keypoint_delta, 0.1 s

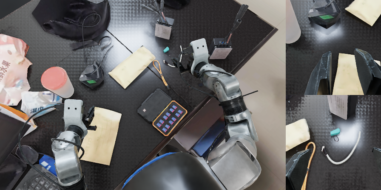R 148 635 397, -38 52 76, 92 12 37, 80. L -180 632 194, 11 59 80, 99 -6 -9, 26. Camera 722, 0 93 36, 100 0 0

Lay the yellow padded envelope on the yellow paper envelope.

R490508504490503488496511495 L508500517491498503512495502
